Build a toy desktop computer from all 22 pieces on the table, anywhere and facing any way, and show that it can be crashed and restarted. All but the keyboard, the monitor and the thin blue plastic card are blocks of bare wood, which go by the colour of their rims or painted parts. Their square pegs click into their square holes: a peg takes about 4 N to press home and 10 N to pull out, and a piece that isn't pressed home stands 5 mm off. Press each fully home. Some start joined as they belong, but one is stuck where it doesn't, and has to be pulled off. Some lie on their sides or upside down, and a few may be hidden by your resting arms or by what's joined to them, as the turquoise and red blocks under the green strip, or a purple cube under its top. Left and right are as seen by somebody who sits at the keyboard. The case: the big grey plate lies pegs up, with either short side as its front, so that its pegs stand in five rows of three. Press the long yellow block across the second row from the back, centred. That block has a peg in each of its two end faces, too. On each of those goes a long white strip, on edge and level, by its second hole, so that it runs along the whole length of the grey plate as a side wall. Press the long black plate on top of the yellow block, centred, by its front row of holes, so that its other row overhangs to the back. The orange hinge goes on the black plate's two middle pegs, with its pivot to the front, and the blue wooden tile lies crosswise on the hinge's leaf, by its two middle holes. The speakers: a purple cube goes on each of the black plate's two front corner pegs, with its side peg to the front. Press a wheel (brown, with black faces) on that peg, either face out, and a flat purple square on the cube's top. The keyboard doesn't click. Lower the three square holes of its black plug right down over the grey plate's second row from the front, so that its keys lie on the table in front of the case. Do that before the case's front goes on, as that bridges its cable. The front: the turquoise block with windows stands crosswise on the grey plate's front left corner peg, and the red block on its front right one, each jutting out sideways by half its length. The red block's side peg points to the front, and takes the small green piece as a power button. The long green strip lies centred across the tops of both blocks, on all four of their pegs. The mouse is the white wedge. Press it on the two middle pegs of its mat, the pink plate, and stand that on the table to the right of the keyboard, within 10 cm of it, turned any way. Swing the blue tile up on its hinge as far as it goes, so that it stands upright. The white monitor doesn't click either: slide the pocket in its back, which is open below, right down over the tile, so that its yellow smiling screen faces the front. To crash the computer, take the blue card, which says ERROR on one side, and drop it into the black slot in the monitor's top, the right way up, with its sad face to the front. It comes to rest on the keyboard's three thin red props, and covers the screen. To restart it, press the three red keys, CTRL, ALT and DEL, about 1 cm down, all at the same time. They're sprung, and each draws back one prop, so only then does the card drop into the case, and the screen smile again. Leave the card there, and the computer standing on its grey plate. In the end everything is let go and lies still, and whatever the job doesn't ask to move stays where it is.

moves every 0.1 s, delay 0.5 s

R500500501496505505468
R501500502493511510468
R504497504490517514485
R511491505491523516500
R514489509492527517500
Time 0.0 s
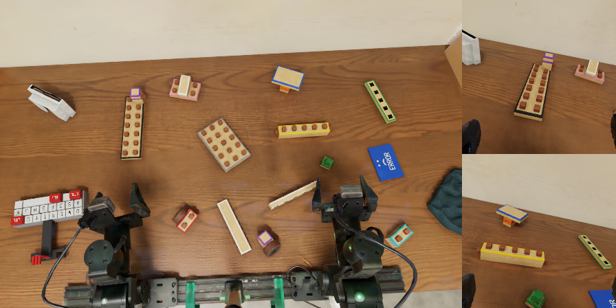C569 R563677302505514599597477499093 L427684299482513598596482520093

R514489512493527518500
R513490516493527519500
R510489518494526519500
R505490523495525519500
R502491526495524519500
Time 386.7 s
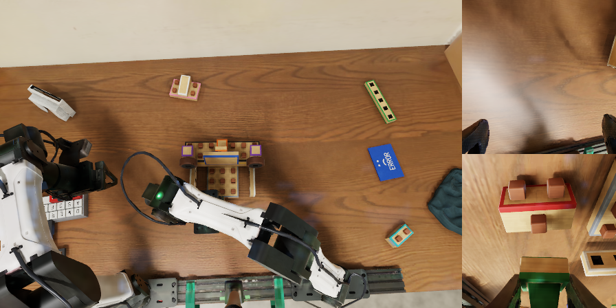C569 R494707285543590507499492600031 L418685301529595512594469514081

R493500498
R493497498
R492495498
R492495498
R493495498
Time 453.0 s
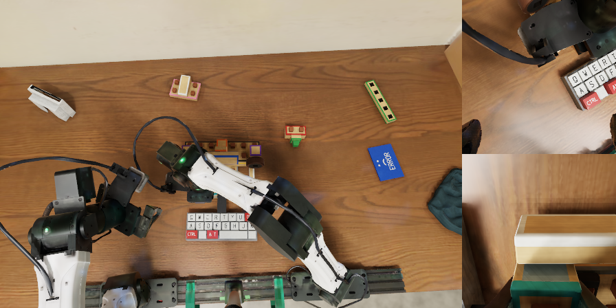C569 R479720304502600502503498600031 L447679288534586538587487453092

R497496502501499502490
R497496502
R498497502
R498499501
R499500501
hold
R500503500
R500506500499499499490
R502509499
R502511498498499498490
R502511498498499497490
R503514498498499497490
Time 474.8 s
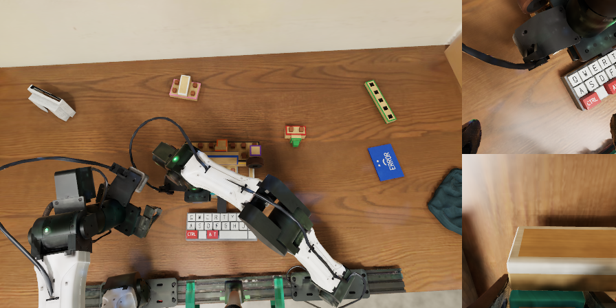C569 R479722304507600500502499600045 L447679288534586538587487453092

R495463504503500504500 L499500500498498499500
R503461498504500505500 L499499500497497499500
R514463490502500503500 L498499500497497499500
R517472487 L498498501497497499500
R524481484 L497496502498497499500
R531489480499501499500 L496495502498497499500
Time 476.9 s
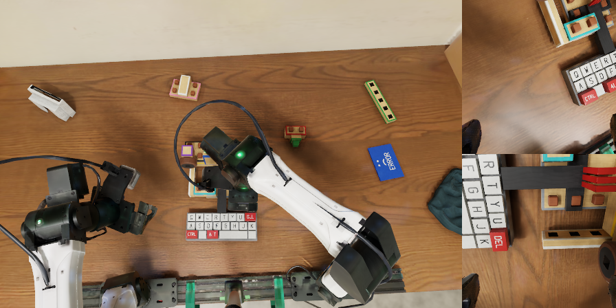C569 R508691299501600506505494600089 L444680288533588533591480464092

R525490522501497501500 L495494503500499499500
R530489528 L494495503
R522493521 L495496503500500499500
R521499522498496499500 L496495503500500499500
R523504525497497499500 L495495503500499499500
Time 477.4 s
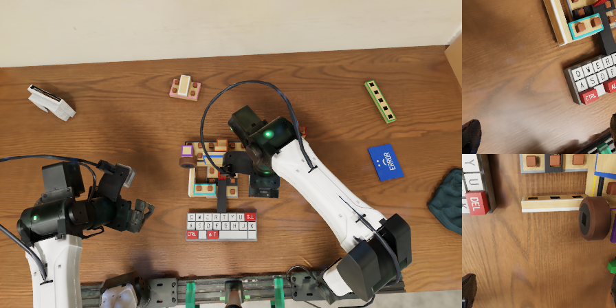C569 R520687306502600506506494600091 L442680288533589532592478468092

R528505531497498499500 L494495504500499499500
R521505523497498499500 L496495503
R520510522496497500500 L496495503500500499500
R522514525495497500500 L496496503500499499500
R527518530494498500500 L495496503499499499500
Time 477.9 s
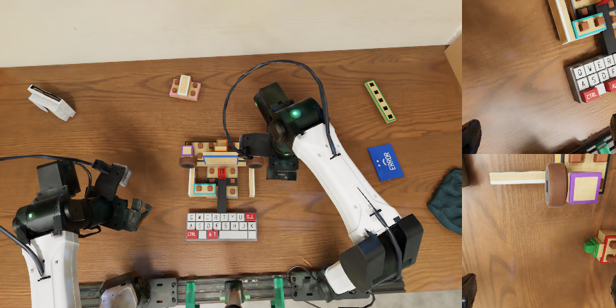C569 R530681316501600510506490599091 L441680288533589531593476471092

R521518523494498499500 L496496503
R517521520495497500500 L496496503500499499500
R515523519496497500500 L496496503
R518527522495498501500 L497496503500499499500
R519530525495499501500 L497496503
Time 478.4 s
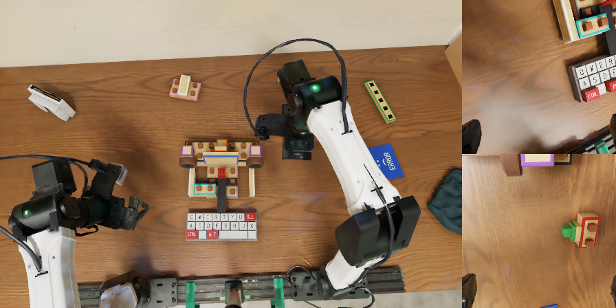C569 R539681328501600510506490599091 L439680288533590530593474473092

R516536525496499501500 L497496503499498499500
R511541523498499501500 L496496503
R508541519497499501500 L497496503499498498500
R506537511496499501500 L497496503499498498500
R504537505495499501500 L498496503
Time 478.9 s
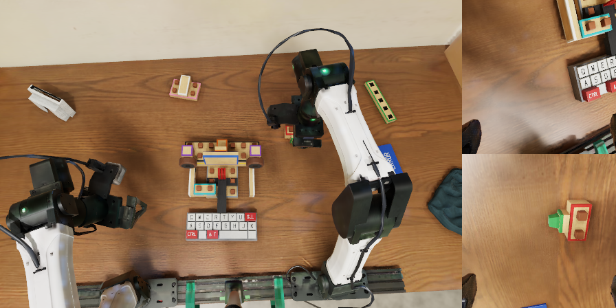C569 R547688337502600506505494600091 L438680288533590529593473476092

R502535502495500501500 L498495503500498499500
R502534498494500501500 L498495502
R502533497493500501500 L498495502500497499500
R502531496493500501500 L498496502
R502529496494500501500 L498496502
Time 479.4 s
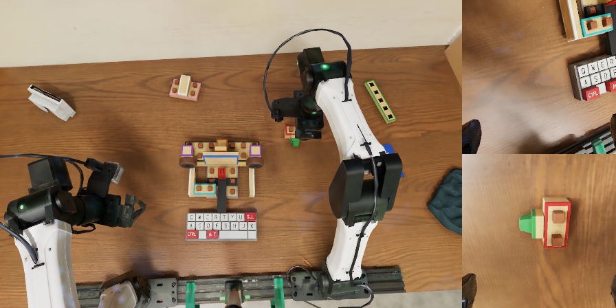C569 R550698347502600508504492600091 L437681288534590527593472478092

R502528496494501501500 L498496502500498499500
R502528495494501501500 L498496502
R501528495494501501500 L499496502
R502526494494501501500 L499496502
R502523494494501501500 L499496502
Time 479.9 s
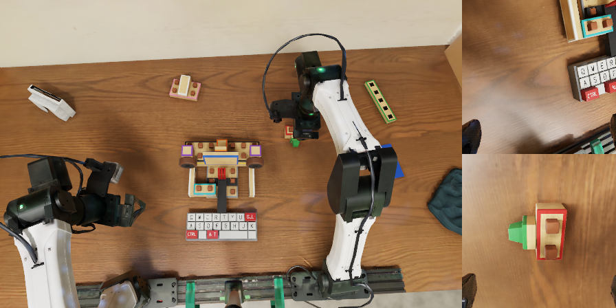C569 R550704349501600508504492600091 L437681288534590527594471479092

R502521494494501501500 L499496502
R502520494494501501500 L499496502
R502520494494501501500 L499496502
R502519494495501501500 L499498502
R502518494495501501500
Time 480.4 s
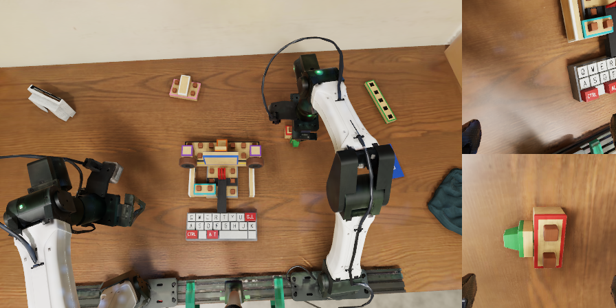C569 R550707350501600508504492600091 L437681288534590527594471480092

R502518494494501501500
R502518494494501501500
R502517494495501501500
R502517494495501501500
R502517494495501501500
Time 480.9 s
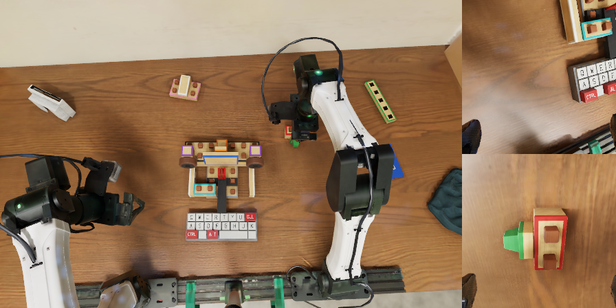C569 R550707350501600508504492600091 L437680289534590528594471481092

R502517494495501501500
R503517494495501500500
R503517494495501500500
R503517494495501500500
R503517494495501500500
R503517494495501500500
R502515495495501501500
R502511496496500501500
R501505498
R499501499
R499501499
hold
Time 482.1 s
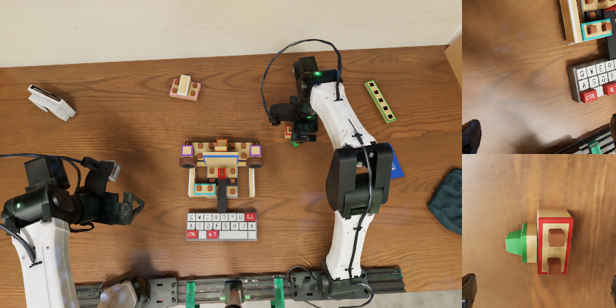C569 R550710349501600505504494600091 L437680289534590528594470481092

R499509499
R499518499
R499524498
R500523496
R500519496
R499511497
R499509499
